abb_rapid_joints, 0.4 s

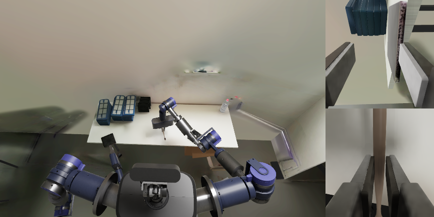R joints 154 -101 -114 -48 20 109 28, 489 6 63, 0 0 -100, 26 -97 0, 10. L joints 97 74 -25 -86 80 106 -24, 338 396 31, 89 45 -3, -3 -1 -100, 40. Camera -150 -33 1322, 56 3 -83, 4 -100 -1
T_ROB_R: MoveAbsJ [154.4,-100.9,-114.3,-47.5,19.7,108.8,28.1], vmax, fine, tool0;
T_ROB_R: g_MoveTo 9.7;
T_ROB_L: MoveAbsJ [96.8,74.1,-24.9,-86.0,80.1,105.9,-24.5], vmax, fine, tool0;
T_ROB_L: g_MoveTo 39.7;

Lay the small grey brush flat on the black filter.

T_ROB_R: MoveAbsJ [153.8,-100.7,-114.4,-48.3,19.8,108.7,27.7], vmax, fine, tool0;
T_ROB_R: g_MoveTo 0.0;
T_ROB_L: MoveAbsJ [96.6,75.0,-24.8,-84.5,80.5,106.6,-25.2], vmax, fine, tool0;
T_ROB_L: g_MoveTo 40.2;
